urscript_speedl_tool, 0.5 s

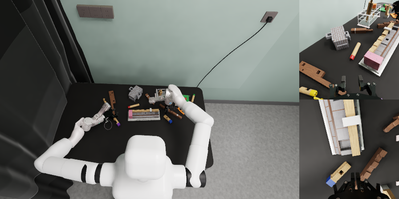R 160 1240 681, -7 100 3, 7 -2 100, 4. L -234 1207 645, 60 48 65, 69 10 -71, 30. Camera 1309, 2 85 53, 100 -3 0

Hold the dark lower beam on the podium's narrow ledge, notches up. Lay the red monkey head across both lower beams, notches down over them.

speedl(in_tool([-0.099, -0.019, 0.003, -0.11, 0.31, 0.39]), a=5) # right
rq_move(148) # right
speedl(in_tool([-0.027, -0.008, 0.121, -0.29, -0.29, 0.29]), a=5) # left
rq_move(142) # left
